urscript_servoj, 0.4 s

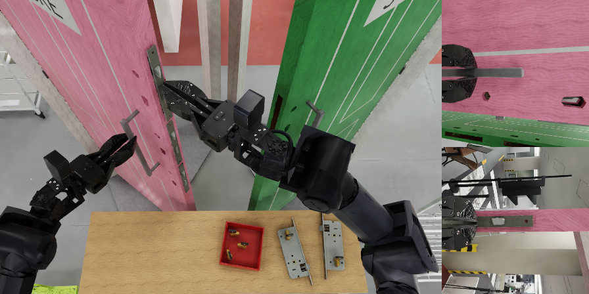R joints -63 -27 35 -114 -75 44 -17, 564 91 580, 65 76 0, 76 -65 0, 6. L joints -11 48 0 -113 49 31 -24, 580 217 343, 75 -64 -17, -64 -76 0, 14. Camera 149 -3 1148, 44 -1 -90, -4 -100 0
servoj([-1.0909, -0.4790, 0.6156, -1.9968, -1.3059, 0.7755, -0.2957]) # right
rq_move(237) # right
servoj([-0.1870, 0.8296, 0.0059, -1.9696, 0.8535, 0.5450, -0.4164]) # left
rq_move(216) # left

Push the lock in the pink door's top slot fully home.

servoj([-1.0887, -0.4683, 0.6275, -1.9924, -1.2958, 0.7702, -0.2977]) # right
rq_move(238) # right
rq_move(255) # left
